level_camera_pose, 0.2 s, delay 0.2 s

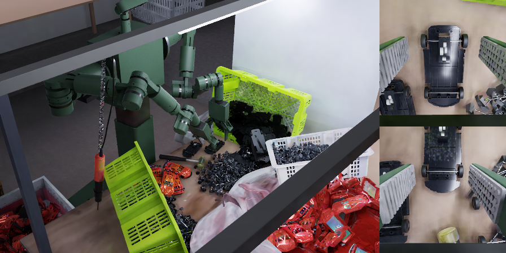R 92 1235 1653, 29 85 44, 83 0 -55, 59. L 147 1246 1734, 4 100 7, 83 1 -56, 74. Camera 1292, 0 56 83, 100 0 0
R523809663529585544583500445059 L537812683504600507583501444074

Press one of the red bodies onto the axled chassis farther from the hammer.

R522805661528585544583501445049 L537806683504600507583500445076
